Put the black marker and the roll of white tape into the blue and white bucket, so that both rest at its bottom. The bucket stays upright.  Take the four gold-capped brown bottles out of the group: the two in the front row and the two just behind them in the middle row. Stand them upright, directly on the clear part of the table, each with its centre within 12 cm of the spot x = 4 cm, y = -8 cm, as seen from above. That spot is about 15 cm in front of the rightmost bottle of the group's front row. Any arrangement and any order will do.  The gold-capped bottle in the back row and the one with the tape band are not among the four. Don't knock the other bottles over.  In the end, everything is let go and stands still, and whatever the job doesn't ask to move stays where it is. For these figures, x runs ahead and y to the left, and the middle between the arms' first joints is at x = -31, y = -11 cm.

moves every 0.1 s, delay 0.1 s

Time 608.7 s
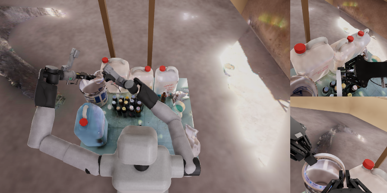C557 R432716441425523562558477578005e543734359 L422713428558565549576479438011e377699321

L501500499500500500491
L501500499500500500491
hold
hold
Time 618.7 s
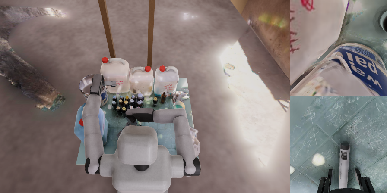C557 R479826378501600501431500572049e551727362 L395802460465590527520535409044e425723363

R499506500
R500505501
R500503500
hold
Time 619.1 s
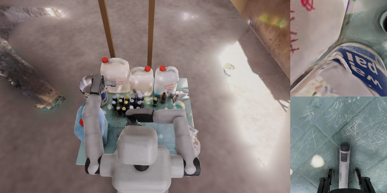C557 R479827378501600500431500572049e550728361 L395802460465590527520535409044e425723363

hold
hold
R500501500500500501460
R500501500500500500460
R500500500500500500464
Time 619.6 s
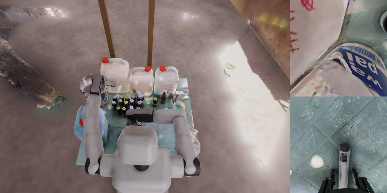C557 R479827378500600501431500572019e551728361 L395802460465590527520535409044e425723363

R500500500500500500481
R500500500500500500482
R500500500500500500482
R498489501500500502490 L500491500500500497500
R496477503501501503490 L501482500500499495500
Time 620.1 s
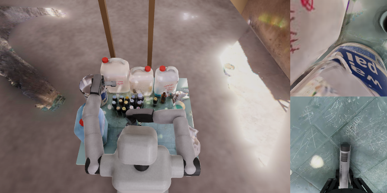C557 R479826378500600500430499572019e551727362 L396802460467591526520534408044e422721362

R482464513504503508490 L501465499502498491500
R470458520506504512490 L504456497503498487500e466466489
R465458525506505514490 L502451495503497486500
R464459526506505514490 L504452493503497487500
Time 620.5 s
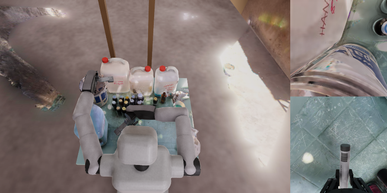C557 R469811385485599508435485575019e554724362 L397787458481594527529532410044e412712359

R465460528507506515490 L507454490503497486500
R465460529507505516490 L507454488504497486500
R467460529506505516490 L508454487504496485500
R468460529506506516490 L509455485504496484500
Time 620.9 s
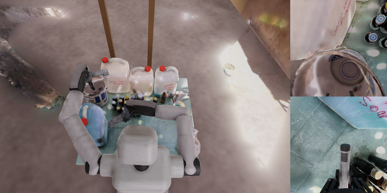C557 R453793398463590521449461577019e555723362 L401768451502595530541527413044e399702350

R470460530506506517490 L510456484504495484500
R472460530506505518490 L511458483504494484500
R475460531505505518490 L513459483504494484500e479486473
R477461531505506517490 L513460483504494484500e481487473
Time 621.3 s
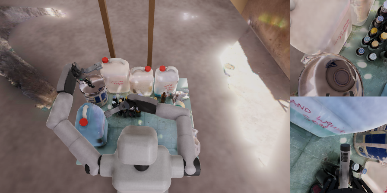C557 R443778410446578531464445575019e555725362 L406754445520592534553519417044e391698341

R480460530505506517490 L510461483504494485500
R481459527505506518490 L511462483503493484500
R485457528505507518490 L514462484503493483500
R488457527505506517490 L516462485503493483500
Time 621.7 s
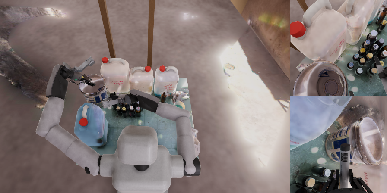C557 R436760422432559544487432572019e555728361 L411739438537584540564508424044e384696331

R490454526505507517490 L516462486502492483500
R492452525504507517490 L516461486501492483500
R494450522504507517490 L516460486501492483500
R496449523504508517490 L516459486500492483500
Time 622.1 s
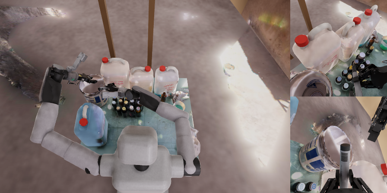C557 R433740433425537555512426566019e553730361 L418724432552572546573490433044e379697324

R497457517503507515490 L513466487500494487500e495496486
R498465513502505512490 L510472489500496490500e496495488
R499482506501502506490e498496501 L503485493500498496500
R499494502e500494501 L500495498
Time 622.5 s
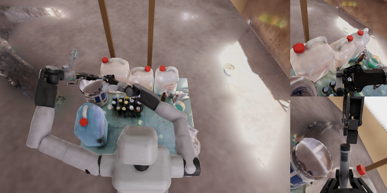C557 R432726439425522562529427562019e552731361 L422713428559564548575478438044e377697320

hold
R500498501
hold
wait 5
R497497498
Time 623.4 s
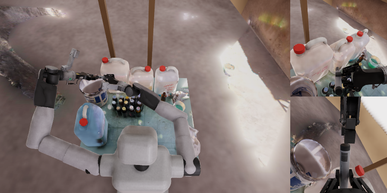C557 R432726439425522562529427562019e551730361 L422713428559564549575478438044e377697320

R495494495
R490489491
R487485488
R487485488
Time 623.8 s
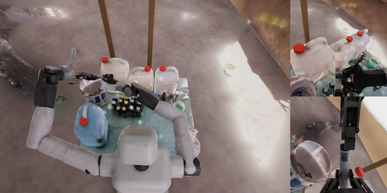C557 R429723437425523562529427562019e550728361 L422713428559564549575478438044e377697320

R489488491
R494493495e497491501
R498497498e500492501
hold
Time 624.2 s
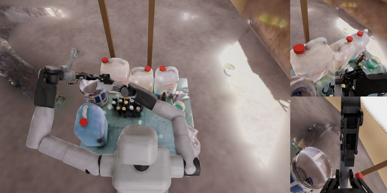C557 R426720434425522562529427562019e548726362 L422713428559564549575478438044e377697320

hold
hold
L500500500500500500460
L500500500500500500460
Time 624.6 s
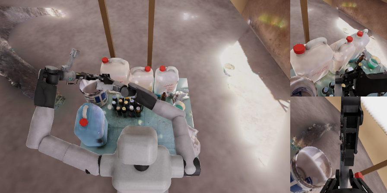C557 R426720435425522562529427562019e548725362 L422713428559564549575478438031e377697320

L500500500500500500470
L501499500499500499482
L501499500499500499482
L501499500500500500482
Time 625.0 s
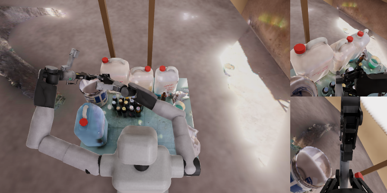C557 R426720434425522562529427562019e548725362 L421713428559565549575478438019e377697320

hold
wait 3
R500500500500501500532
R500500500500501500532
R499500499499500500525
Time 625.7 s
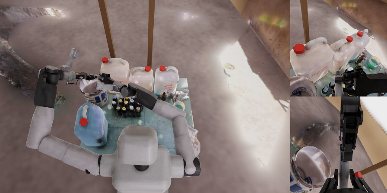C557 R427720435425522563529427561043e548725362 L422712428559564549575478438019e377697320

R499500499499500500506
hold
hold
hold
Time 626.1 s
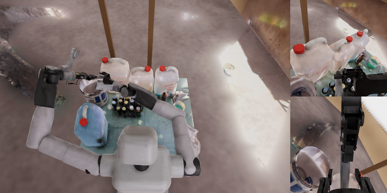C557 R426720434425523562529427562049e549725362 L422712428559564549575478438019e377697320

R505496497
R509492493
R517485487
R523480482
R530473477
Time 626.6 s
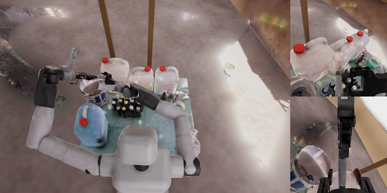C557 R432715430426523563529427562049e555725362 L422712428559564549575478438019e377697320

R534470473
R533470474
R530472476e529489497
R517483486e517491498
